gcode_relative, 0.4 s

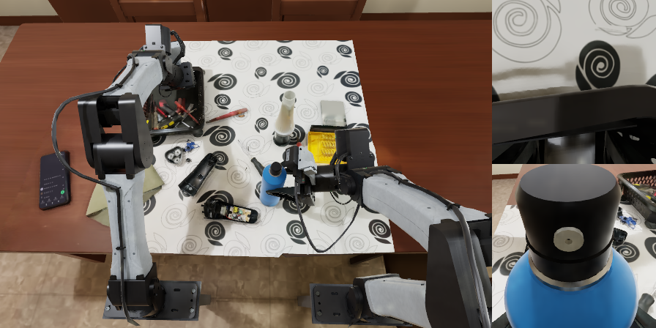R 247 -39 113, 8 94 -34, 100 -9 -2, 52. L 612 219 31, 54 -14 -83, 2 -98 18, 45. Camera 6 5 703, 43 3 -90, 2 -100 -2

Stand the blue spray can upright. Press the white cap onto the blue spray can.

T1 G91 G1 X-0.5 Y0.0 Z0.0 A0.0 B0.0 C0.0 S11.7
T2 G91 G1 X0.2 Y0.0 Z0.2 A0.0 B0.0 C0.0 S45.0
